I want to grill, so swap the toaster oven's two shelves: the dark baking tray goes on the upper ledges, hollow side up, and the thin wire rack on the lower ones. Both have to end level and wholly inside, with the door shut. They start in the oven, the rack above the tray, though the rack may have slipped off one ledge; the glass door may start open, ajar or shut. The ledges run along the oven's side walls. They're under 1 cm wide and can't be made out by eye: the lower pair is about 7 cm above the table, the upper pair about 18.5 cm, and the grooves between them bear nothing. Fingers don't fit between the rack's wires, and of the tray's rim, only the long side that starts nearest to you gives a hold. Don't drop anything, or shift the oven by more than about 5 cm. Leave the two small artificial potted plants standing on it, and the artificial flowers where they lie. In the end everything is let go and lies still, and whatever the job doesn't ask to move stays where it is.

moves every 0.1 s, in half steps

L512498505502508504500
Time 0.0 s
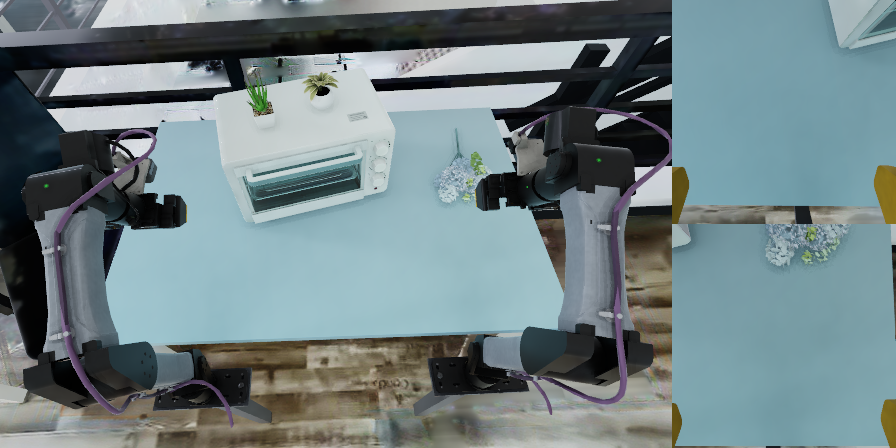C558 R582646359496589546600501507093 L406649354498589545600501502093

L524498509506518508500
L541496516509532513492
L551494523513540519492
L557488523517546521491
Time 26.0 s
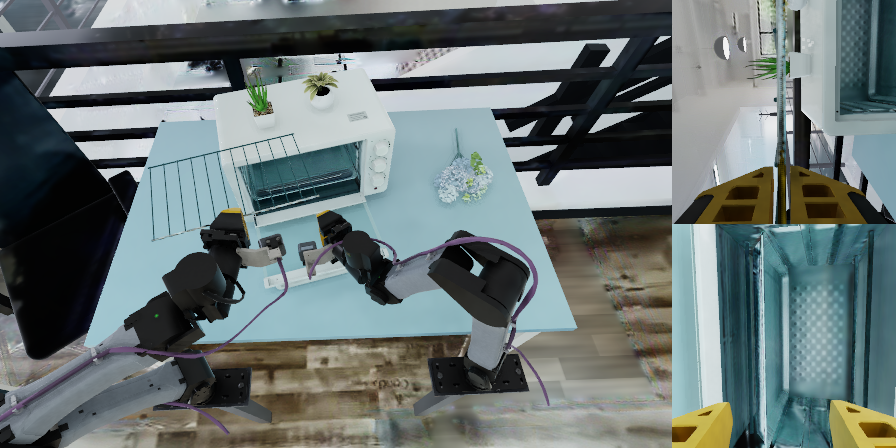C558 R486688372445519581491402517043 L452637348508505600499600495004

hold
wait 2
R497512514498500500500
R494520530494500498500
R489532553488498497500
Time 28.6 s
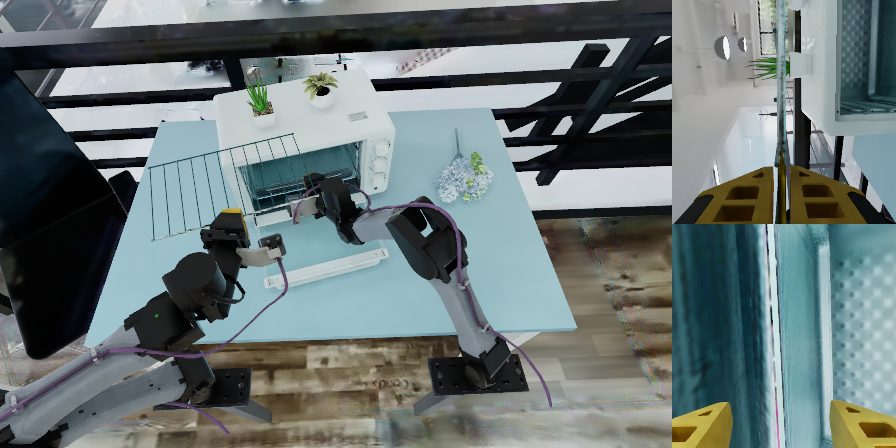C558 R475703413446532578491406533043 L452637348508505600499600495004

R510528503490496493500
R508526500490494493500
R506516500492494494500
R506504500494494494500
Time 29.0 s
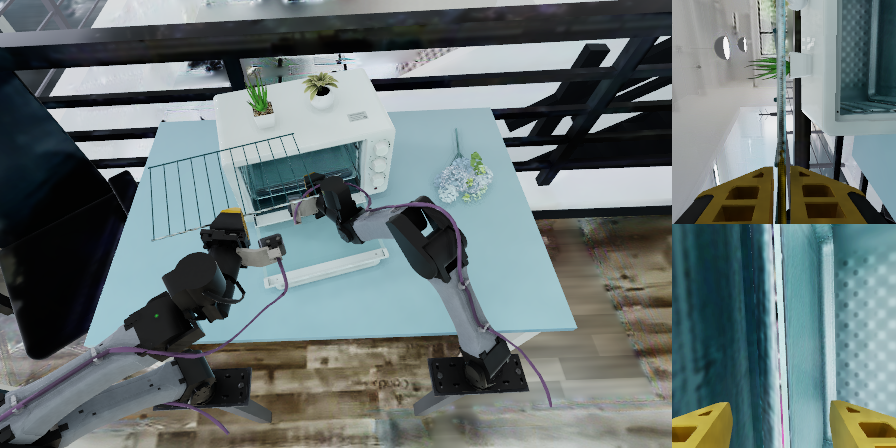C558 R475703413446533577490406534043 L452637348508505600499600495004

R506492502498496496500
R504482500502496496500
R502476500512498499500
R502474500518498501500
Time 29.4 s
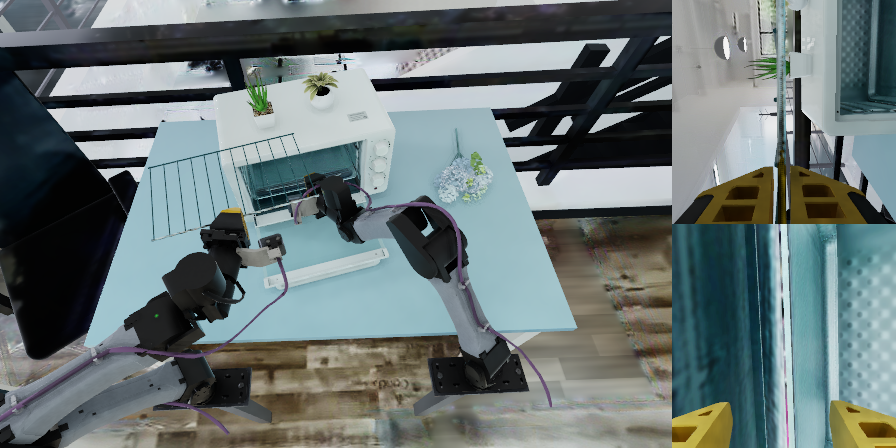C558 R476703413446533577490406533043 L452637348508505600499600495004

R500470498526498503500
R500474496530498506500
R502480496526498503460
R504482498520500503460
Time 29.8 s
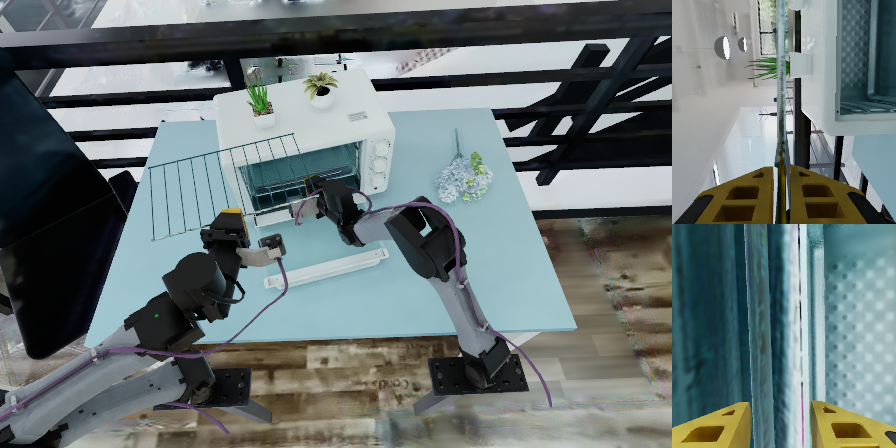C558 R475703413445528578490404527024 L452637348508505600499600495004

R506476500516500503476
R506474500514500503476
R506474500514500503476
R504474500514500503490
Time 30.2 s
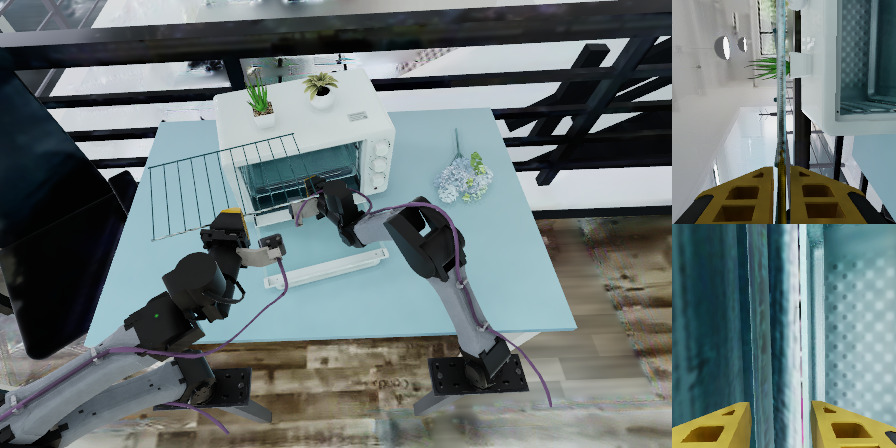C558 R476703413444527579490404526024 L452637348508505600499600495004

R504474500514500503490
R502472502512500503490
R500472504510500505490
R498472504508502504490
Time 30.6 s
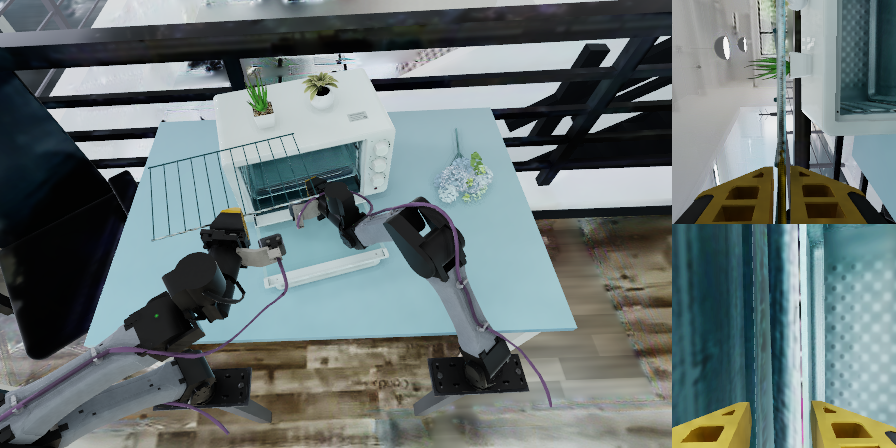C558 R476703413444526579489403524024 L452637348508505600499600495004

R498474504508502506490
R498474504506502506490
R502476506506502506490
R500482504504502504490
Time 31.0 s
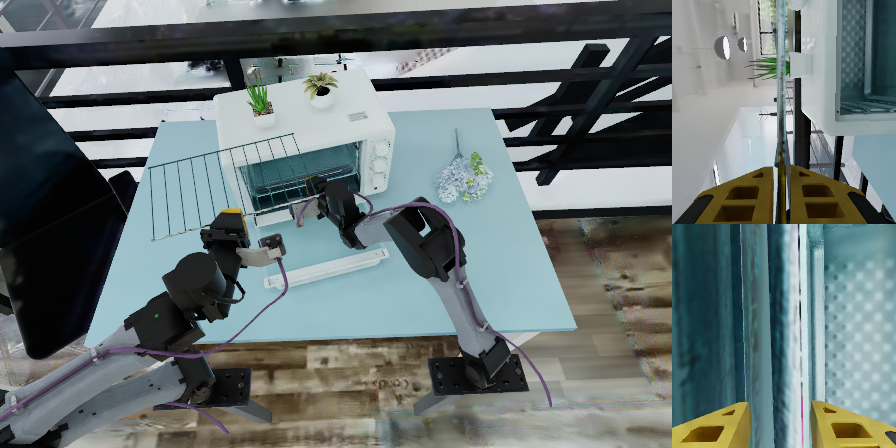C558 R476702413444523580490403521024 L452637348508505600499600495004

R500486502
R498490500
R500490502
R502490502
R502492502
R500492502
R500492502
R500492502
R502492502
R500492502
R500492502
R500492502
R500492502
R500492502
R500492502
R502492502
R505490486498500502490
R508488470494500500490
R515488451492500500490
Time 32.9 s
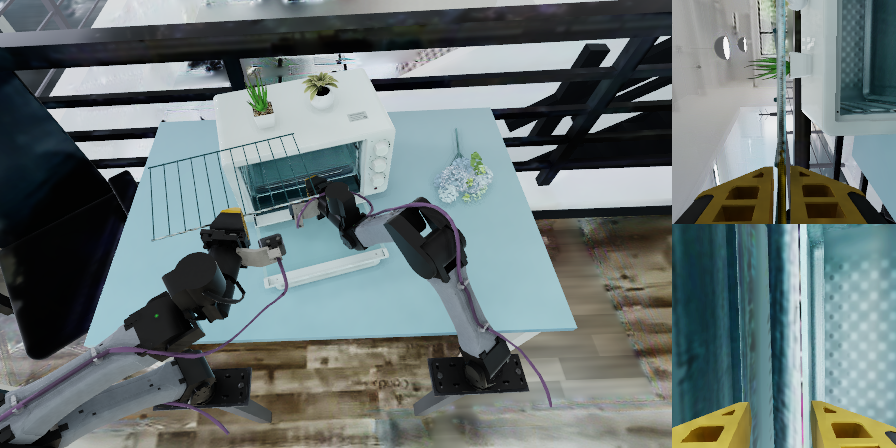C558 R476700411444523580491403522024 L452637348508505600499600495004

R517488439492500500490
R522494425494500500490
R525500417
R520504433
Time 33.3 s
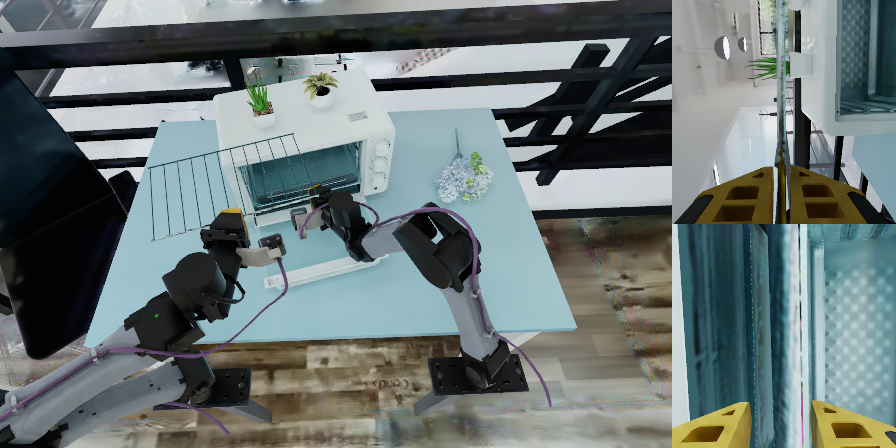C558 R479698400445525579490403524024 L452637348508505600499600495004

R520502433
R520498427
R520498433
R520496429
